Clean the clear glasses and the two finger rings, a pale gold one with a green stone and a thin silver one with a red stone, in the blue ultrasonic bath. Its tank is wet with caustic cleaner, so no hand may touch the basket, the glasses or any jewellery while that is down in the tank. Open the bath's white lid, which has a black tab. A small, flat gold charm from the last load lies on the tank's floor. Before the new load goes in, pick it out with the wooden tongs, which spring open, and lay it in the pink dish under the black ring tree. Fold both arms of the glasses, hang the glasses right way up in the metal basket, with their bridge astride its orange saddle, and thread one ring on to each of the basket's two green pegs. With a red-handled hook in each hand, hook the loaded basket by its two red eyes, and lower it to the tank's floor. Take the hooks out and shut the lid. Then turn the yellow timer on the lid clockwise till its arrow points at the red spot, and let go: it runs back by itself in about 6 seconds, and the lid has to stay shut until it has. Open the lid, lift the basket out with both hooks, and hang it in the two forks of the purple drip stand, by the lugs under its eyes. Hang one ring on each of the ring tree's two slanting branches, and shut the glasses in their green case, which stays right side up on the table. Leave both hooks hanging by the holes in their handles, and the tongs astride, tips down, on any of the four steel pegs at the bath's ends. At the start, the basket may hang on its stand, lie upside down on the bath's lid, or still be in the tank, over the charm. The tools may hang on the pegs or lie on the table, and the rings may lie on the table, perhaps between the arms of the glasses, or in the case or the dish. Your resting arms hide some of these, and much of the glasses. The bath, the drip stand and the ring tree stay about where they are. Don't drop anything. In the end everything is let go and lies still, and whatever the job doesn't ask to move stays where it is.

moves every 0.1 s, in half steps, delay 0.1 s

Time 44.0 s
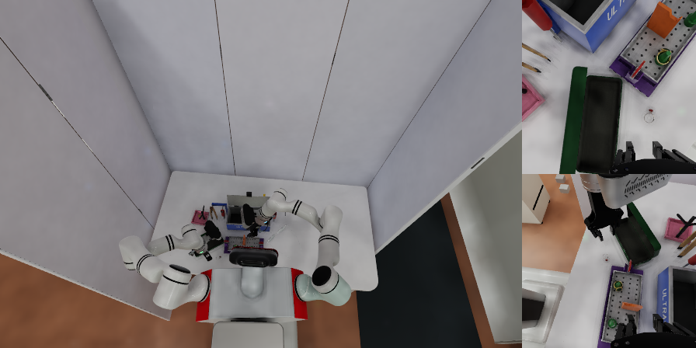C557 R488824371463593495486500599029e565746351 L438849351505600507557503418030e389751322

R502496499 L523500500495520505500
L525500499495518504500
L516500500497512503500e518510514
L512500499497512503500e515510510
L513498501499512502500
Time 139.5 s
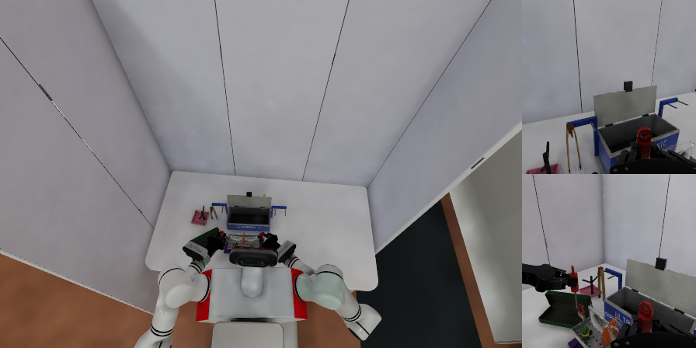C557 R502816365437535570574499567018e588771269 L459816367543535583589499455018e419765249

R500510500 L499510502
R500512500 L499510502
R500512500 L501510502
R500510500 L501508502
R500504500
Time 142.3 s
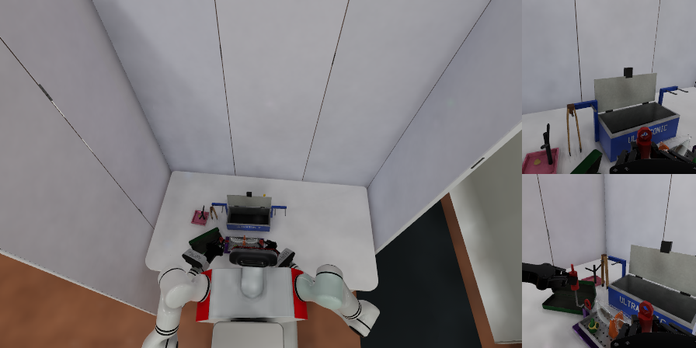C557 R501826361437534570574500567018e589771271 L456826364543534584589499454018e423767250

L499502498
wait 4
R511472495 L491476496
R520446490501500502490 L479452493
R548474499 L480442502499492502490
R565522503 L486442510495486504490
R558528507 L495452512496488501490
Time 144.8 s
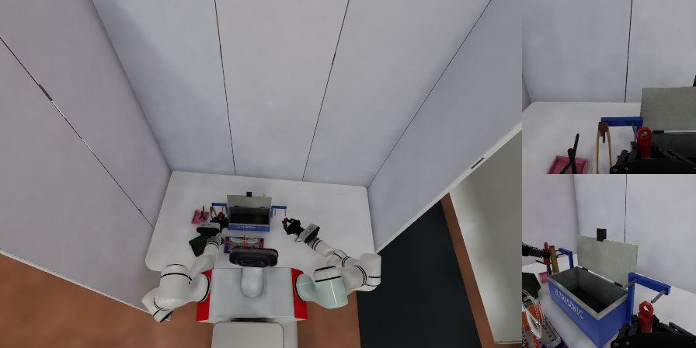C557 R532835392437534570574500567018e601762310 L453828395507546589600499493018e411779283

R496498501 L499520502498498501490e500502515
L499520502
L501516502
L502514501500498500490
L501514502
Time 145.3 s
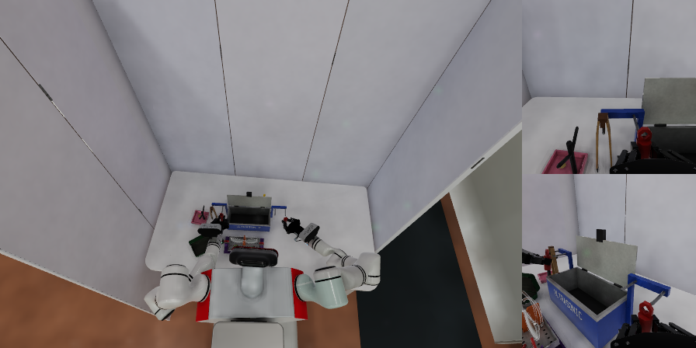C557 R532835393437534570574500567018e600762310 L453832395506547588600500494018e412780285

L501514502e498500515
L499514502e493500519
L499508502
Re499506490 L498504501
Re499506490
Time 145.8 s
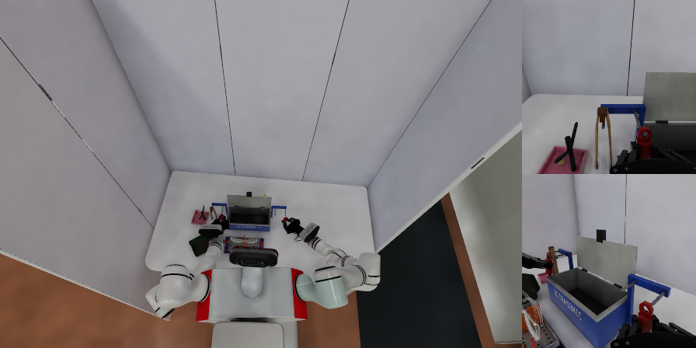C557 R532834393437534570574500567018e600762310 L453835396505547588600499495018e413780286

hold
hold
hold
hold
hold
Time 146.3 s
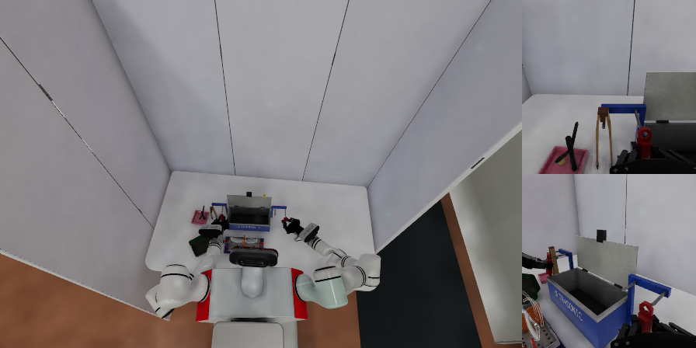C557 R532834393437534570574500567018e600763310 L453835396505547588600500495018e413780287

hold
R500500508 L500500508500498500490
R500500516 L499502517
R498500521 L500502521
R497500519 L500502521
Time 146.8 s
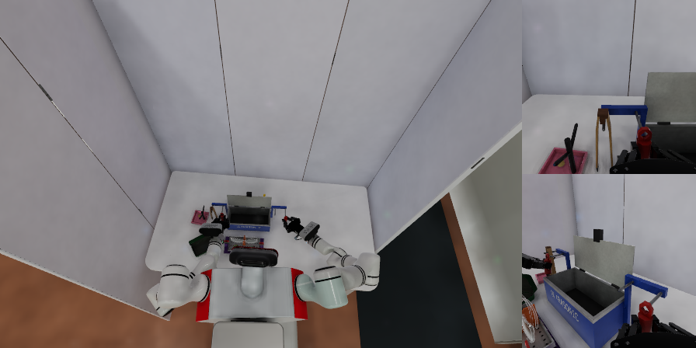C557 R532835395437534570574500567018e600763311 L453835398504547588600500496018e413780288

R497500518 L503500518e492498529
R498500515 L500500516e490496530
R497502513 L497502513
R497504511 L499504513
R495502512 L499504513
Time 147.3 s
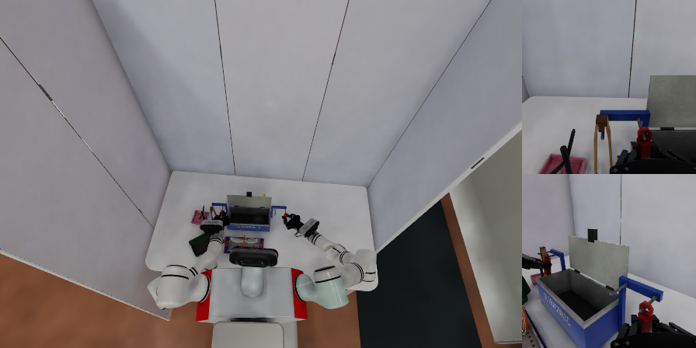C557 R532835399437534570574500567018e598763314 L453836402504547588600500495018e412780294

R497502511 L502502514
R498500507 L500500508e493496521
R496500501500498500515 L499500504499500498514e492496515
R498500501500498500515 L498500501500500500512
R498500501500498500513 L500500500500500500510
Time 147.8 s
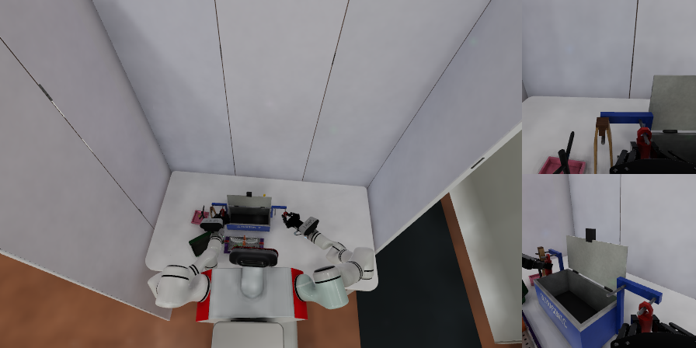C557 R532836401437534570574500567029e597764316 L453836404504547588600499495027e412780297

hold
hold
hold
hold
hold
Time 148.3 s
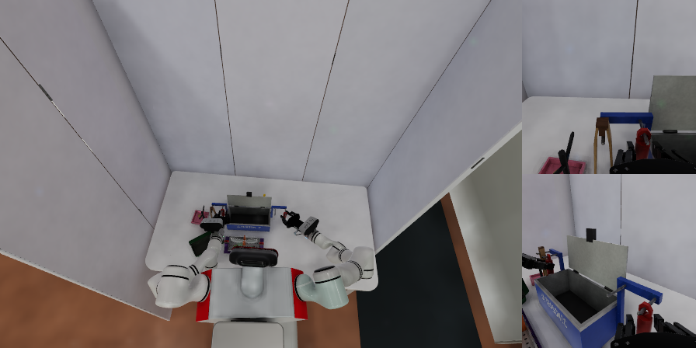C557 R532836401436534569574500568032e596763316 L453836404504547588600499496028e412780297

hold
hold
hold
hold
hold
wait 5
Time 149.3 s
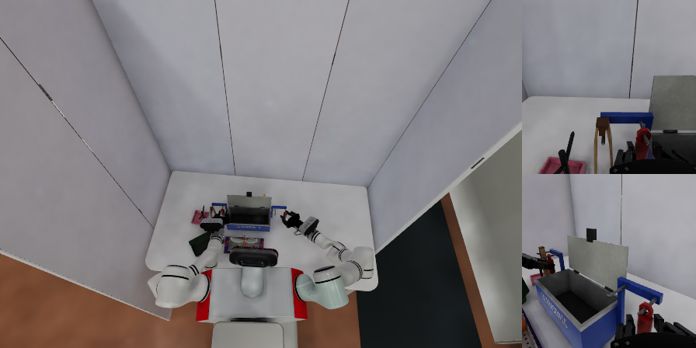C557 R532836401436534569574500568032e597763316 L453836404504547588600499496028e412780296

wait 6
R516492483 L498488480
R530484467 L499478459
R541484461 L501480452495504504500
R536486465 L502484456492508508500
R521482450 L508490471487514512500
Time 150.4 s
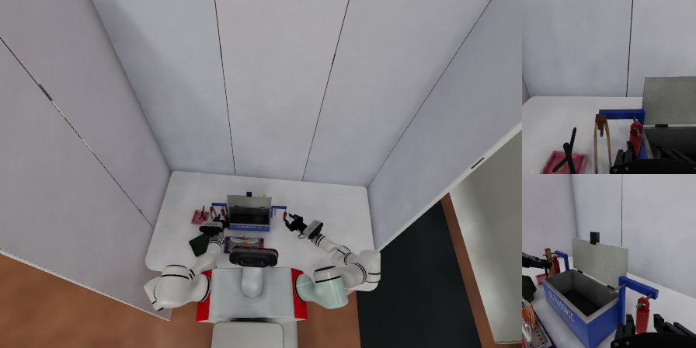C557 R536833395436534569573501568032e601760312 L454833397505549587600501493028e409779293

R512478439 L513500480482520516500
R512488453 L512498490488514510500
R513476496 L514500490489516511500
R509454526 L517502487482522517500
R507458546 L521498488480524518500
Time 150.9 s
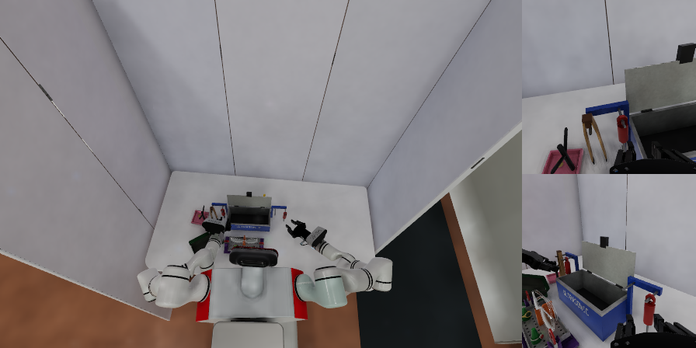C557 R537825387436533569573501568032e607755305 L458833391512562577596513475028e401773303

R509480554 L521500486482524517500
R503490534 L523498485483526515500
R501494512 L523498485482528516500
L523498485483528515500
R504500501 L525498485483528515500
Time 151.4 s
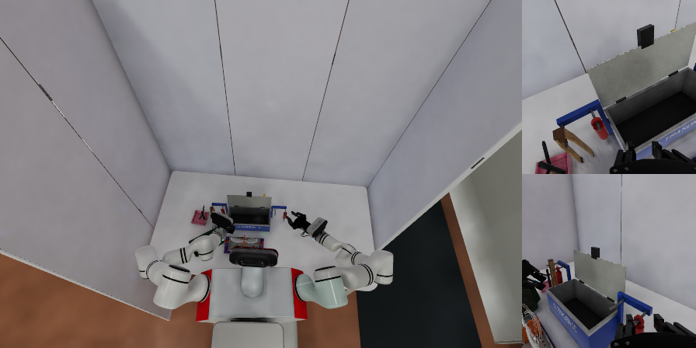C557 R538822394436534569573500568032e608752309 L464833387519576562584519450028e398763320

R504500501 L526500482483530513513
R504500501 L527498484484530511513
L525498485484528511508
L526498482484530511500
L526498482484530511500
